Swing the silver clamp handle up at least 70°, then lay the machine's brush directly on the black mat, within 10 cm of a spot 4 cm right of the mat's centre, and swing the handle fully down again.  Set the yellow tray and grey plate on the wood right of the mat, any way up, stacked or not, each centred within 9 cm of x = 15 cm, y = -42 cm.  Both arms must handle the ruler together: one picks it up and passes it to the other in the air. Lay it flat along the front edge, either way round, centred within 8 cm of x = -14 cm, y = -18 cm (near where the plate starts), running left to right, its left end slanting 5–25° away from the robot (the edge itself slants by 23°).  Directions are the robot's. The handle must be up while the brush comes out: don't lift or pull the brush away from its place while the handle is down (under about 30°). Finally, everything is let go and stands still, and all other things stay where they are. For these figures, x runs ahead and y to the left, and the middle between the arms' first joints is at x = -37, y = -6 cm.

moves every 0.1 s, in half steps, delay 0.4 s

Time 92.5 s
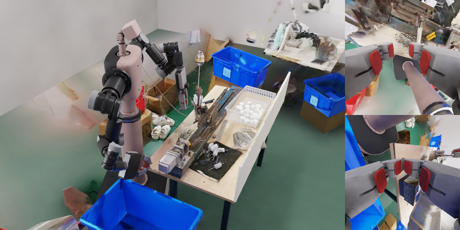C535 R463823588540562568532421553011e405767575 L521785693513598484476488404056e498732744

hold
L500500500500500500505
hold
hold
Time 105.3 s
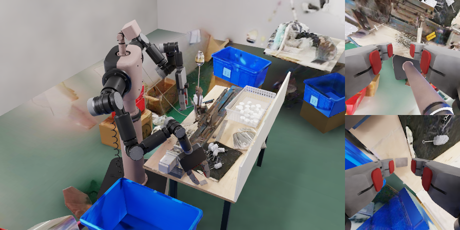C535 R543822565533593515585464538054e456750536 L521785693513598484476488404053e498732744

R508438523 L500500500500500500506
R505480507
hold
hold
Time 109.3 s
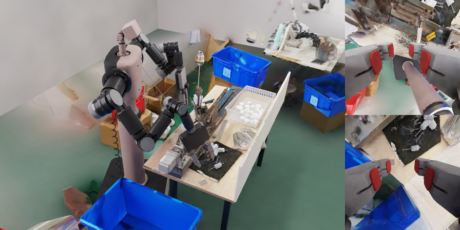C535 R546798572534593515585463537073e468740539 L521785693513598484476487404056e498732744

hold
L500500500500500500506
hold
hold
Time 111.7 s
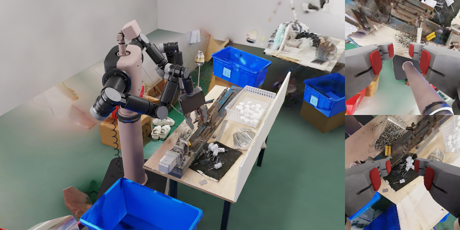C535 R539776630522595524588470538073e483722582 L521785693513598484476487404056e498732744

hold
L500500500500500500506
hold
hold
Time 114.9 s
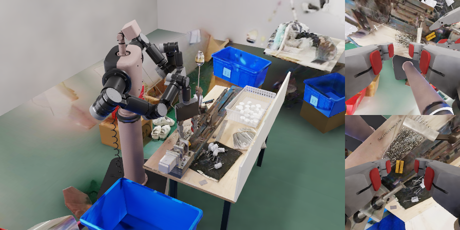C535 R525807645505599514591489540073e482724587 L521785693513598484476487404055e498732744

hold
L500500500500500500505
hold
L500500500500500500506
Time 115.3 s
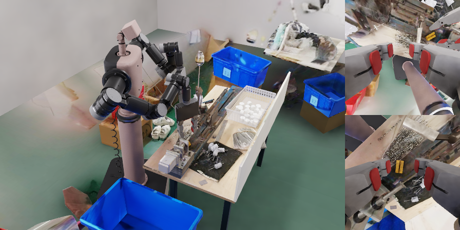C535 R525807645505599514591489540073e482724587 L521785693513598484476487404052e498732744

hold
hold
hold
hold
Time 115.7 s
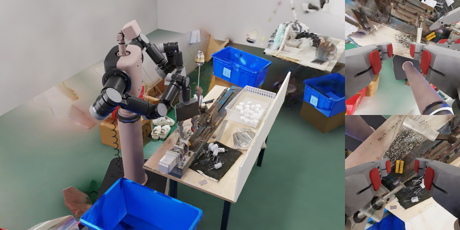C535 R525807645505599514591489540073e482724587 L521785693513598484476487404051e498732744

L500500500500500500506
hold
hold
hold
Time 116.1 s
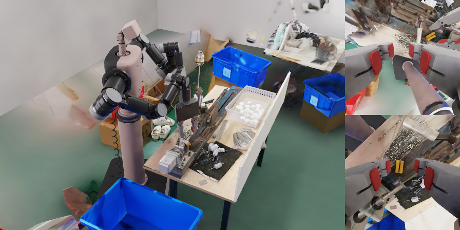C535 R525807645505599514591489540073e482724587 L521785693513598484476487404056e498732744

hold
L500500500500500500506
hold
L500500500500500500505
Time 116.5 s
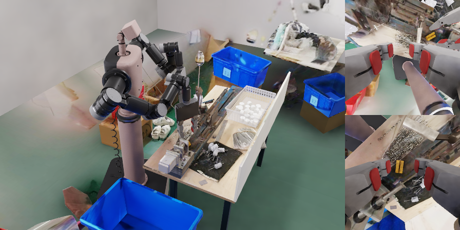C535 R525807645505599514591489540073e482724587 L521785693513598484476487404051e498732744

hold
hold
hold
hold
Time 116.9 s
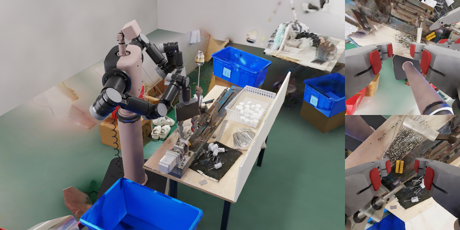C535 R525807645505599514591489540073e482724587 L521785693513598484476487404051e498732744

R499512502501504503486 L500500500500500500506
R501524503503508504486
R501530503503508504500
R500528504503508504500
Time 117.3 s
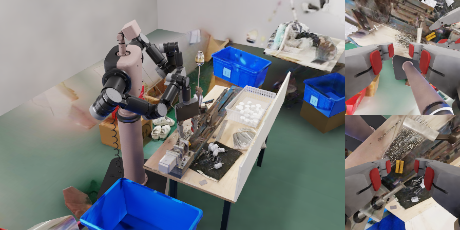C535 R525807645505599514591489540073e482724587 L521785693513598484476487404056e498732744

R501524503503508504500
R500520496500504504493 L500500500500500500505
R500516491500504504493
R501514489498504504500 L500500500500500500506
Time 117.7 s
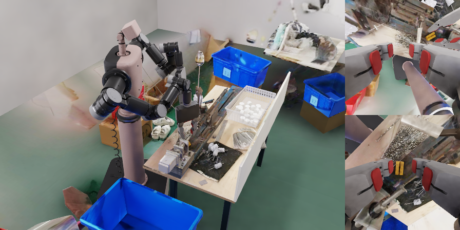C535 R525812645504599516593491535060e481725587 L521785693513598484476487404051e498732744

R501514489498504504500
R500512491
R500508496499502502500
R501506494e500492509
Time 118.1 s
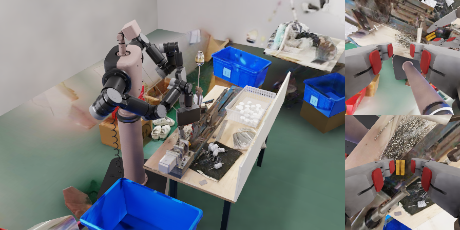C535 R526816643502599515595493531053e481726587 L521785693513598484476487404051e498732744

R500506491496500503500 L500500500500500500506
R499506493e501490507
R498504495
R499506493
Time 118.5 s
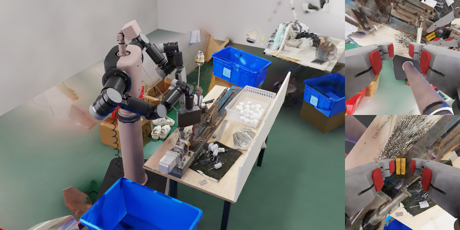C535 R526818642501599514596495529053e481725588 L521785693513598484476487404056e498732744

R501506494499500502500
R500504496e500490509
R500502496
R498504499 L500500500500500500507
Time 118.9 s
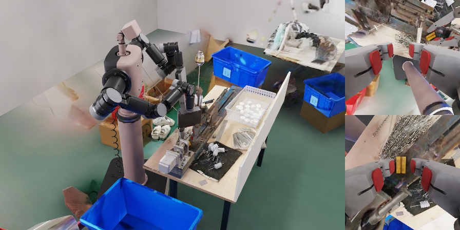C535 R526819641500599513596496529053e481724588 L521785693513598484476487404052e498732744

R500504500e499496506
R500504500e501494507
R500504500
R500506500e499496506
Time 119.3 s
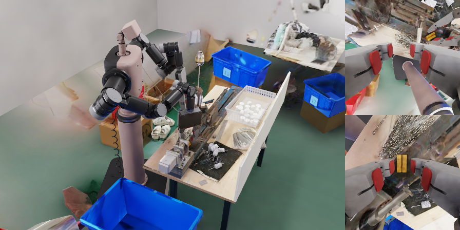C535 R525820640499599513596497529053e481724588 L521785693513598484476488404049e498732744

R500506500 L500500500500500500506
R500504500
R500504500
R500506500
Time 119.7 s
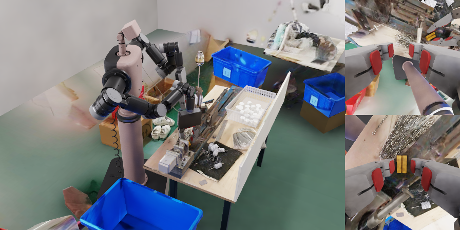C535 R525821640499599513596497529053e481725588 L521785693513598484476488404055e498732744

R499506502
R498504499
hold
Re500494509 L500500500500500500506
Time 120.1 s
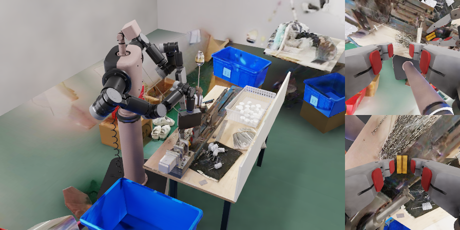C535 R525822640499599513596497529053e481725588 L521785693513598484476488404053e498732744

Re500492509
Re500492509
Re501492507
Re501492507
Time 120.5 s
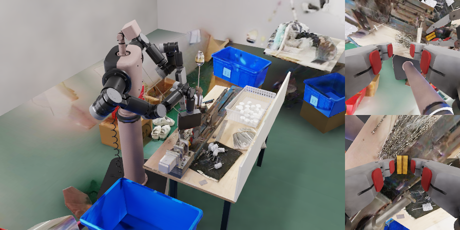C535 R525822640499599513596497529053e481725588 L521785693513598484476488404051e498732744

Re500492509 L500500500500500500506
Re500492509
Re501492507
Re501492507
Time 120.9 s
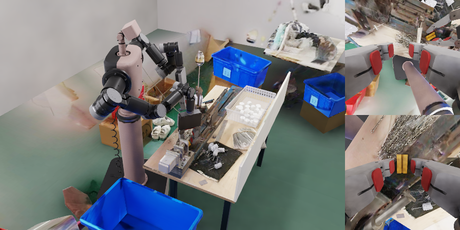C535 R525822640499599513596497529053e481726588 L521785693513598484476488404056e498732744

Re500492509
Re500492509 L500500500500500500507
Re500492509
Re501492507
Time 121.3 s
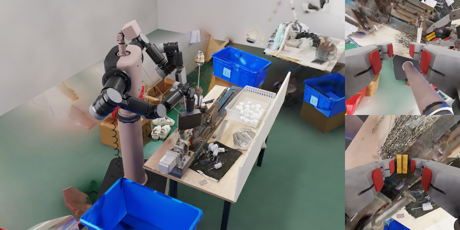C535 R525822640499599513596497529053e481726588 L521785693513598484476488404050e498732744

R499502502e500494509
R500504500e500494509
R500504500e500494509
R500504500e500494509
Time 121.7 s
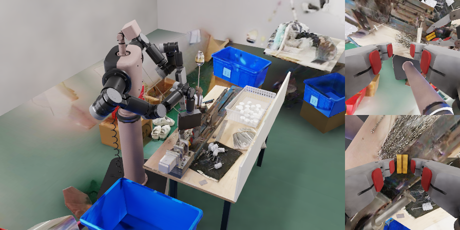C535 R525822640499599513596497529053e481726588 L521785693513598484476488404053e498732744

R500506500 L500500500500500500505
R500506500e501494507
R500504500e500494509
R500504500e500494509
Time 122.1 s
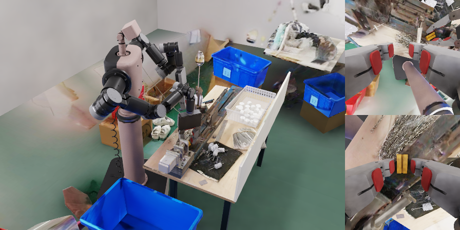C535 R525823640499599513596497529053e481726588 L521785693513598484476488404056e498732744

R500504500e500494509
R500504500 L500500500500500500506
R500506500
R500500500 L500500500500500500505
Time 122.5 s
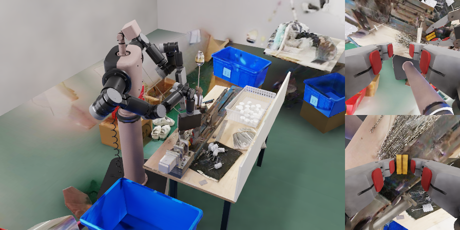C535 R526824640499599513596497529053e481726588 L521785693513598484476488404051e498732744

R500500500
hold
R500498500
hold
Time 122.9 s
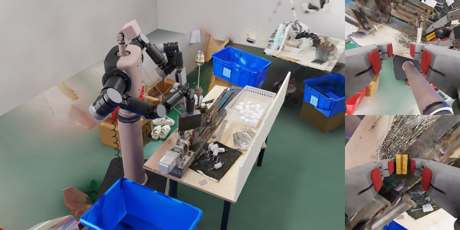C535 R526824640499599513595497529052e481726589 L521785693513598484476488404051e498732744

L500500500500500500506
hold
hold
hold
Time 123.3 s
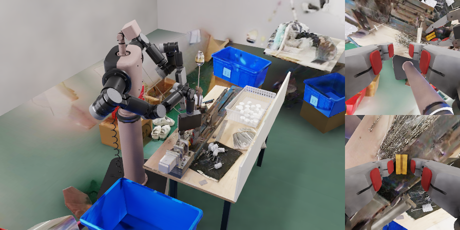C535 R526824640499599512596497529052e480726589 L521785693513598484476488404056e498732744

hold
hold
hold
L500500500500500500506
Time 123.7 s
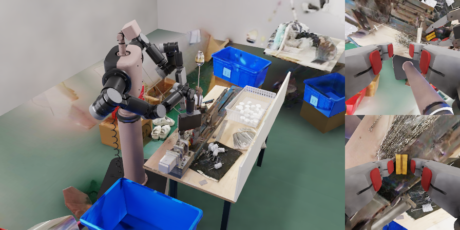C535 R526824640499599512596497529052e480726589 L521785693513598484476488404052e498732744

hold
hold
hold
hold
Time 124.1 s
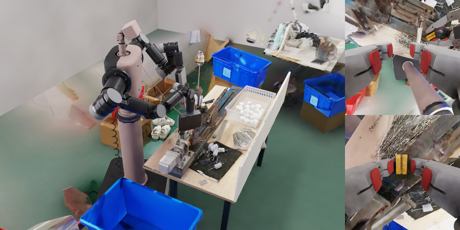C535 R526824640499599512596497529052e480726589 L521785693513598484476488404051e498732744

L500500500500500500507
hold
hold
hold
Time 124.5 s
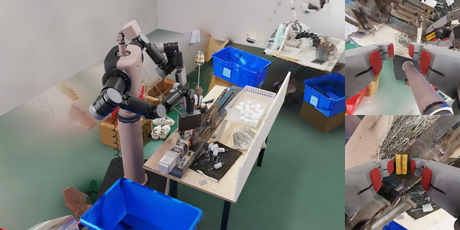C535 R526824640499599512596497529052e480726589 L521785693513598484476488404056e498732744

hold
L500500500500500500505
hold
L500500500500500500506
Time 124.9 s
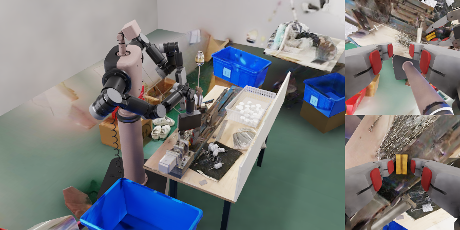C535 R526824640499599512596497529052e480726589 L521785693513598484476488404051e498732744

hold
hold
hold
hold
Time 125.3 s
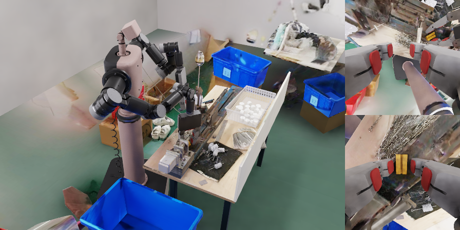C535 R526824640499599512596497529052e480726589 L521785693513598484476488404051e498732744

L500500500500500500506
hold
hold
hold
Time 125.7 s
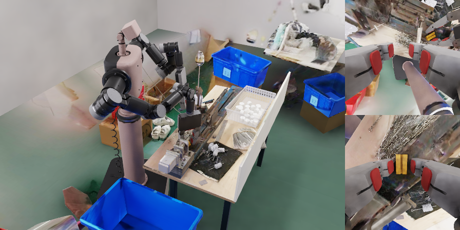C535 R526824640499599512596497529052e480726589 L521785693513598484476488404056e498732744

hold
L500500500500500500505
hold
L500500500500500500505
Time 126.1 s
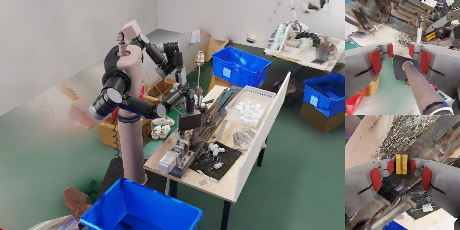C535 R526824640499599512596497529052e480726589 L521785693513598484476488404051e498732744

hold
hold
R500498500500500500481
R500498500500500500481
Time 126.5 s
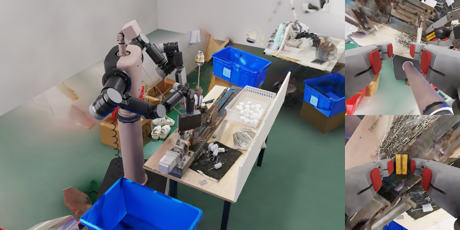C535 R526824640499599512596497529052e480726589 L521785693513598484476488404051e498732744

R500496500 L500500500500500500506
hold
hold
hold
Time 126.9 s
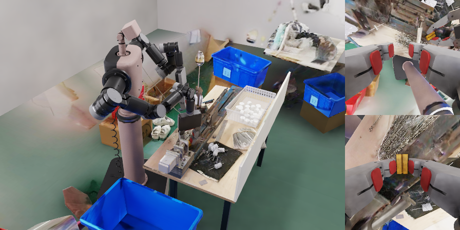C535 R526824640499599512595497530031e481726589 L521785693513598484476488404055e498732744

hold
L500500500500500500506
hold
L500500500500500500506
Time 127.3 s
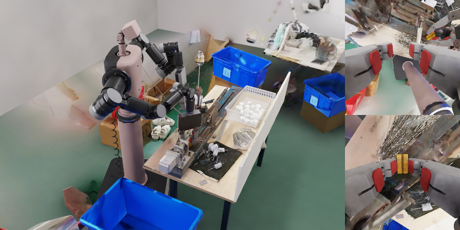C535 R526823640499599512595497530033e481726588 L521785693513598484476488404050e498732744

hold
hold
hold
hold
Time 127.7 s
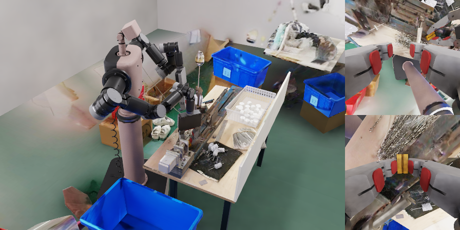C535 R526823640499599512595497530033e481726588 L521785693513598484476488404051e498732744

L500500500500500500506
hold
hold
hold
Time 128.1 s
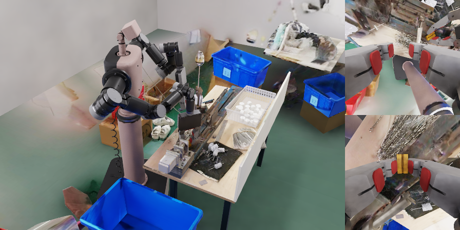C535 R526823640499599512595497530034e481726588 L521785693513598484476488404056e498732744

hold
L500500500500500500505
hold
L500500500500500500506
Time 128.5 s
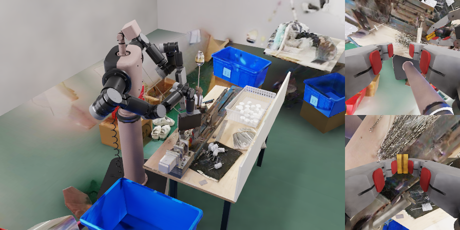C535 R526823640499599512595497530034e481726588 L521785693513598484476488404051e498732744

hold
hold
hold
hold
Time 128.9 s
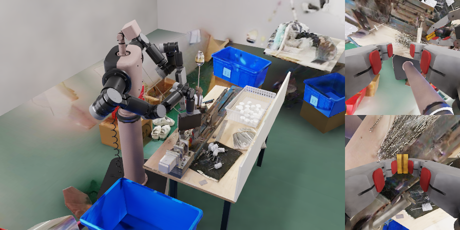C535 R526823640499599512595497530034e481726588 L521785693513598484476488404051e498732744

L500500500500500500507
hold
hold
hold
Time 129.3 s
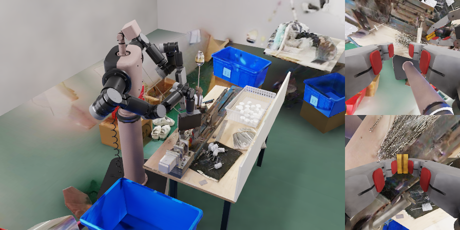C535 R526823640499599512595497530034e481726588 L521785693513598484476488404056e498732744

hold
L500500500500500500505
hold
L500500500500500500506
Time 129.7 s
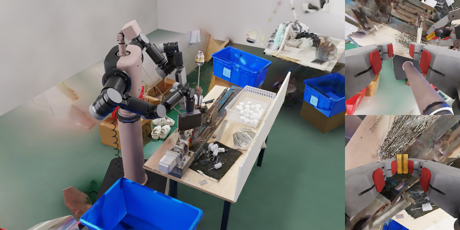C535 R526823640499599512595497530034e481726588 L521785693513598484476488404051e498732744

hold
hold
hold
hold
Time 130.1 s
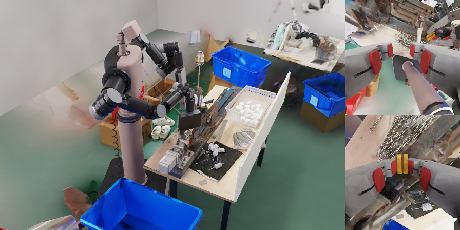C535 R526823640499599512595497530034e481726588 L521785693513598484476488404052e498732744

L500500500500500500506
hold
hold
hold
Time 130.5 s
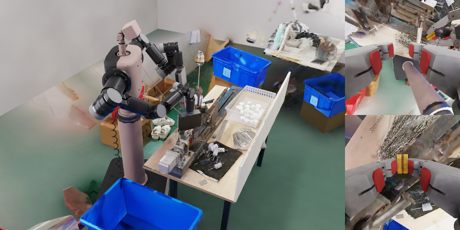C535 R526823640499599512595497530034e481726588 L521785693513598484476488404056e498732744

R502500501500500500487
R500500500500500500487 L500500500500500500505
hold
R500500500500500500505 L500500500500500500506
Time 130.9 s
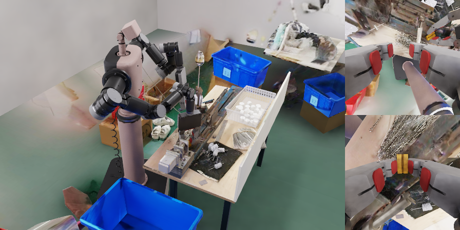C535 R526823640499599512595497530034e481726588 L521785693513598484476488404051e498732744

hold
hold
hold
hold
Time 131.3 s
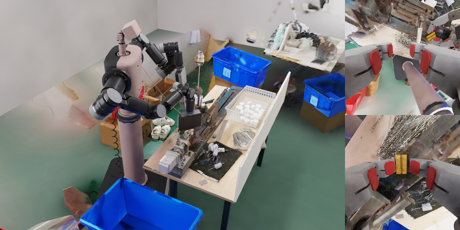C535 R526823640500599513595497530023e481726588 L521785693513598484476488404051e498732744

L500500500500500500507
hold
hold
hold
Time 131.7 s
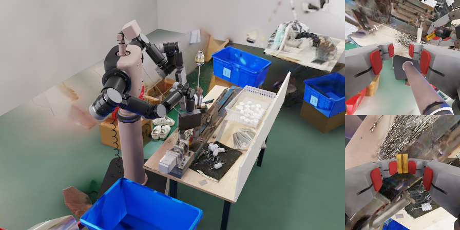C535 R526823640499599512595497530020e481726588 L521785693513598484476488404056e498732744

hold
L500500500500500500505
hold
L500500500500500500506
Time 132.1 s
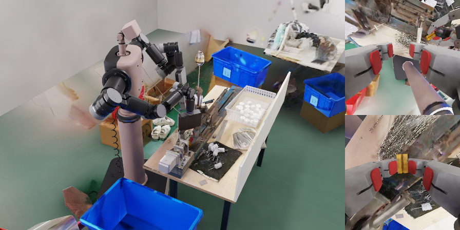C535 R526823640499599512595497530021e481726588 L521785693513598484476488404051e498732744

hold
hold
hold
hold
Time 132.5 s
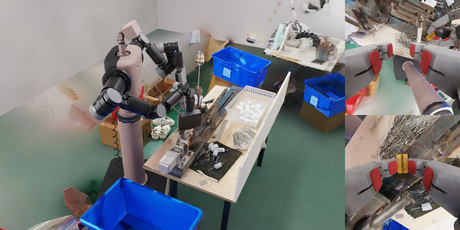C535 R526823640500599512595497530021e481726588 L521785693513598484476488404051e498732744

L500500500500500500506
hold
L500500500500500500505
hold
